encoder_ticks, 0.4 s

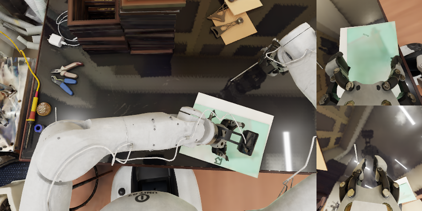R joints -132 51 103 -64 81 48 37, 508 -523 40, 14 -23 -96, -87 -50 0, 22. L joints 154 106 -155 -80 0 -19 -6, 238 -317 60, -22 -74 -63, -90 41 -17, 120. Camera 252 -47 775, 19 -2 -98, -9 -100 0
542,2626,3219,1317,2970,2594,2473,22,3802,3258,288,1143,2048,1828,1975,120

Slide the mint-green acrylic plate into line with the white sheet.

542,2626,3218,1317,2970,2594,2473,22,3787,3238,294,1052,2047,1898,1962,120
